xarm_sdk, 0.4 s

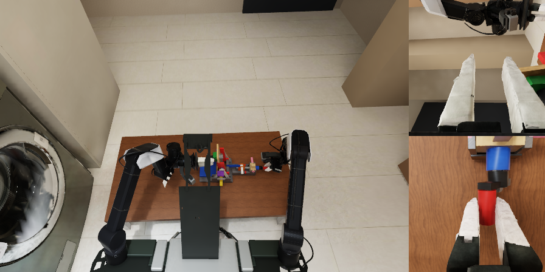R 378 -340 344, 0 50 -87, 100 -3 -2, 16. L 322 -37 521, -7 -100 4, 7 -4 -100, 29. Camera -175 -26 1455, 57 1 -82, 0 -100 -2
right.set_servo_cartesian([378.3, -339.5, 343.9, -178.9, -29.7, 87.5])
right.set_gripper_position(133)
left.set_servo_cartesian([322.1, -36.8, 520.9, -87.9, 4.4, 176.2])
left.set_gripper_position(242)

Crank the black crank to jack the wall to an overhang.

right.set_servo_cartesian([414.2, -341.1, 324.9, -180.0, -30.0, 88.2])
right.set_gripper_position(0)
left.set_servo_cartesian([322.2, -36.9, 520.9, -87.8, 4.3, 176.2])
left.set_gripper_position(246)
